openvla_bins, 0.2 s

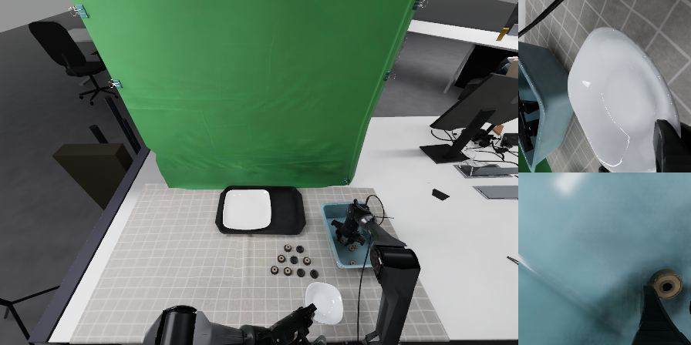R 374 302 947, 2 72 69, 71 48 -52, 29. L 170 471 710, 64 17 75, -54 79 28, 3. Camera 923, -2 -69 -72

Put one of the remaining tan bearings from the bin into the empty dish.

128 131 131 128 128 128 71 128 128 128 128 128 128 0
